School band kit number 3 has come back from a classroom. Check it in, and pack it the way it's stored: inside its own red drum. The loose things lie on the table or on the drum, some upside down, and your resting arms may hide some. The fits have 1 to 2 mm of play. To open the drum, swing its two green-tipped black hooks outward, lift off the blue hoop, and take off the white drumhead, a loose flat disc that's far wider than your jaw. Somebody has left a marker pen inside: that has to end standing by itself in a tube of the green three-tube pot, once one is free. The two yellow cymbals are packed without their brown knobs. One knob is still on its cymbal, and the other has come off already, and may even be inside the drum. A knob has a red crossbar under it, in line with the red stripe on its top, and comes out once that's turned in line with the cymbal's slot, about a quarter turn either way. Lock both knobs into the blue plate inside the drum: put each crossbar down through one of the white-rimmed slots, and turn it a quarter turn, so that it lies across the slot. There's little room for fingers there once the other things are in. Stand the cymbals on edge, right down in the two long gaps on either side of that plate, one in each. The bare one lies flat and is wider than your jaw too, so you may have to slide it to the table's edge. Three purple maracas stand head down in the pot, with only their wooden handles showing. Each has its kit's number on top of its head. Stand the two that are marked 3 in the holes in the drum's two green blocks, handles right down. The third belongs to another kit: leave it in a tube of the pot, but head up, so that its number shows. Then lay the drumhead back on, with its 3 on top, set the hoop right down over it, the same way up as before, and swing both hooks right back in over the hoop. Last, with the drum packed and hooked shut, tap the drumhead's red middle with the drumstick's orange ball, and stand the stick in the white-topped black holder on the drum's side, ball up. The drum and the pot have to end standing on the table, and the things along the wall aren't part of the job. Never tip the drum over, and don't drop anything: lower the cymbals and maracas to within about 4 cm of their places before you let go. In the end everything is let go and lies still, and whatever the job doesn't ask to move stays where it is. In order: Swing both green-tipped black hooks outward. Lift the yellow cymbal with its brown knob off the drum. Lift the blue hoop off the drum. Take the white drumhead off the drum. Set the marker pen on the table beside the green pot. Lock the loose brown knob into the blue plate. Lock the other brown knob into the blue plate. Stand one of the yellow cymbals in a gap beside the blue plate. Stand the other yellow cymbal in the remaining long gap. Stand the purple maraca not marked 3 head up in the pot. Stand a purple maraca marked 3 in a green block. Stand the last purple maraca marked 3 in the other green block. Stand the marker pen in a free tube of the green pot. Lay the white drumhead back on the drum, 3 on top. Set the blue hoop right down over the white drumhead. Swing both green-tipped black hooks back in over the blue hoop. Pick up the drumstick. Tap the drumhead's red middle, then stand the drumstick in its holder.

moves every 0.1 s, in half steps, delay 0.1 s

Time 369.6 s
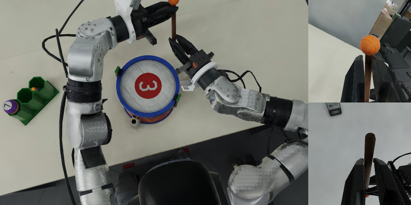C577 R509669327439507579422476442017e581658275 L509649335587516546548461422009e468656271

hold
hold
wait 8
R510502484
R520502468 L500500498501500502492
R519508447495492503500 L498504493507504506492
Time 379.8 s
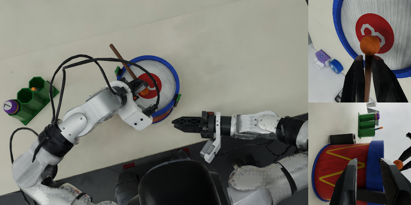C577 R511703282403524507477404518025e588661266 L492691303539579548432560458009e439667251

L492466465472482464492
L489466469472482462492
L488466472474480463492
L488466474476480463492
L487466476476480461492
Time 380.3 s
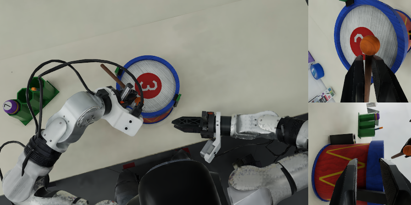C577 R511703282403524507477404518025e588661266 L489687295552578535454560435009e436666245

L489466479479480460492
L490464483479480460492
L489464485481480460492
L489466487481480458492
L486466488483478459492
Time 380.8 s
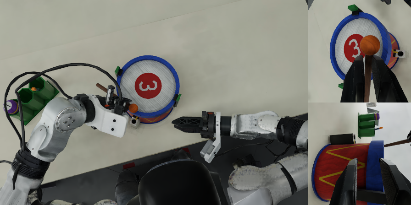C577 R511703282403524507477404518025e588661266 L486684290568568528480553418009e433666237

L490464491484480457492
L491464494486480457492
L493466494486480457492
L491468496486480457492
L495468497486482457492e498506473
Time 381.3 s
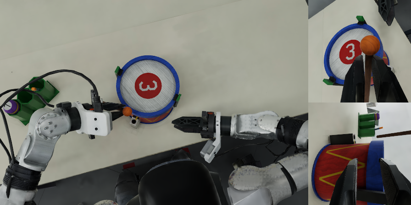C577 R511703282403524507477404518025e588661266 L483681287581551528507540409009e432666229

L496470499487482458492
L498470501487482458492
L500474502487482458492
L504476501487484458492
L508482502487484458492
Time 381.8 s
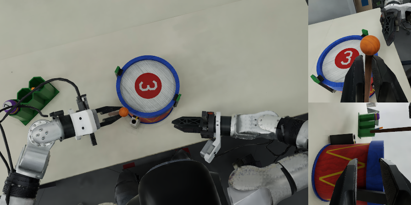C577 R511703282403524507477404518025e588661266 L482679285590529533528520406009e432669224

L512484503487484458492
L515492506490488463492
L513498505493490470492
L509504504495492478492
L505508503497494487492
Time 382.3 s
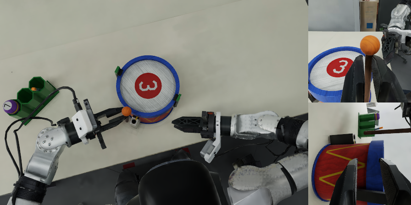C577 R511703282403524507477404518025e588661266 L485680285592507540540502408009e433673222

L503508503498496493492
L501512502
L499514504499496498492
L499508504
L497502503
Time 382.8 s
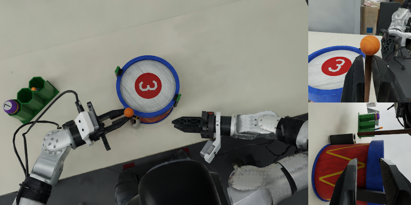C577 R511703282403524507477404518025e588661266 L486683285591502541541497409009e433677222

L497498503
L497498503
L497498503
L497498503
L497498503
L498498501
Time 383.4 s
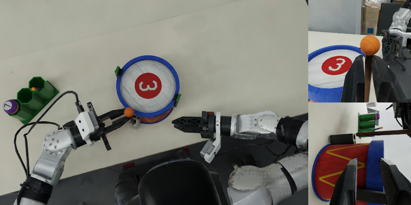C577 R511703282403524507477404518025e588661266 L486683286591502542542497409009e433677221

hold
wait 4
L500500500
L500500502500500498492
L499502504
L499504504501500494492
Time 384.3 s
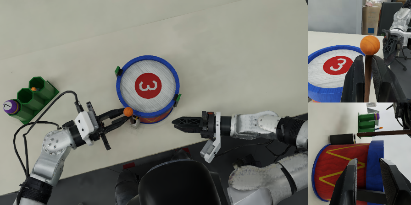C577 R511703282403524507477404518025e588661266 L485683286591502542542497409009e433677221

L499506504
L500508502
L500514500
L502514500499502498492
L502516499
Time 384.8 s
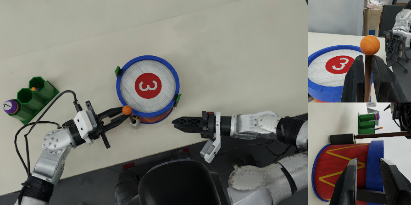C577 R511703282403524507477404518025e588661266 L485684287590500543543497410009e434679222

L502518499
L502518499
L502520500
L502518500
L502516500
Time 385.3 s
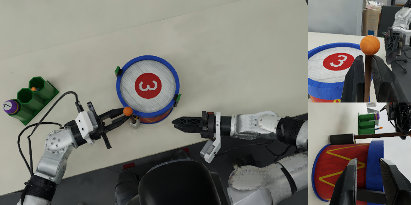C577 R511703282403524507477404518025e588661266 L485687287591499542542496409009e435682222

L502510500
L502506500
hold
hold
L502510500
L500518500
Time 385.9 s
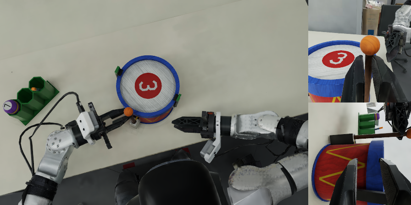C577 R511703282403524507477404518025e588661266 L485689287591499542542496409009e435683223

L500522500
L500522500
L500520500
L500514500
L500514500
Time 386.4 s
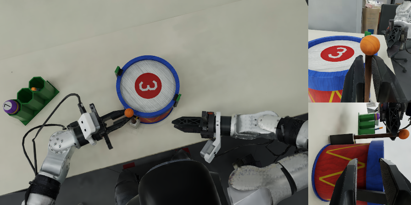C577 R511703282403524507477404518025e588661266 L485693287591499542542496409008e436685223

L500516500
L500518500
L500514500
L500510500
L500508502
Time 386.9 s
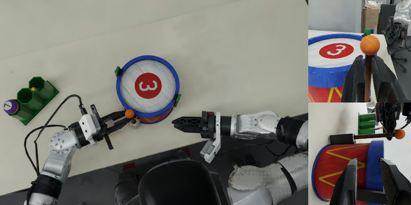C577 R511703282403524507477404518025e588661266 L485694287591498541541497409008e437687223

L500506502
L500506500498500501522
L500506500498500501522
L500504500498500500517
hold
hold
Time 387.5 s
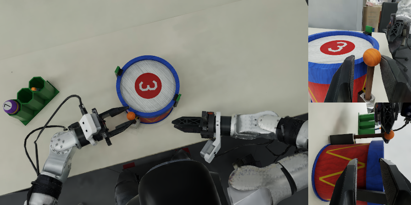C577 R511703282403524507477404518025e588661266 L485696287591499542542496409029e437687223

hold
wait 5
L485496492
L469494484
L451486480
L447476481
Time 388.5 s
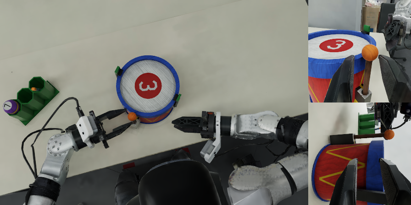C577 R511703282403524507477404518025e588661266 L482696285591499542541495409029e436685221

L450474484
L465478490
L460472488
L449466482
L458472488
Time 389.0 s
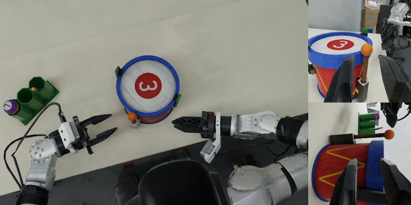C577 R511703282403524507477404518025e588661266 L473691281591499541541495409029e435680218

L478482497
L491492502
L493496502
L493498502
L495498503
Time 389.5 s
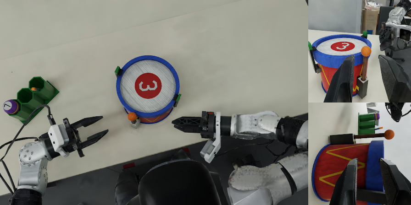C577 R511703282403524507477404518025e588661266 L470688279591498542541495409029e434677216

hold
hold
hold
hold
hold
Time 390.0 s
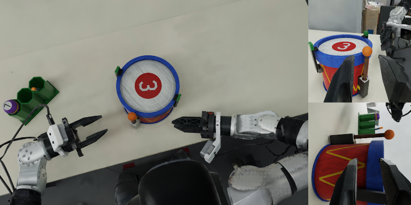C577 R511703282403524507477404518025e588661266 L469688280591498542542496409029e434677216

hold
hold
hold
hold
hold
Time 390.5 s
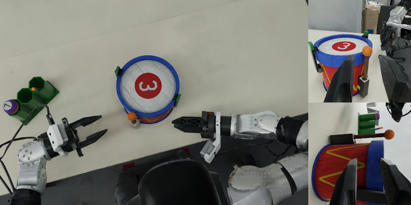C577 R511703282403524507477404518025e588661266 L469688280591498542542496409029e434677216

hold
hold
hold
hold
hold
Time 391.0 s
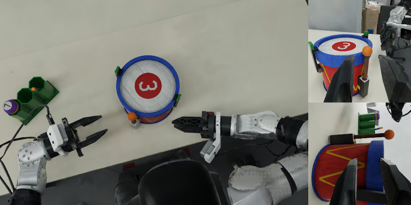C577 R511703282403524507477404518025e588661266 L469688280591498542542496409029e434677216

done
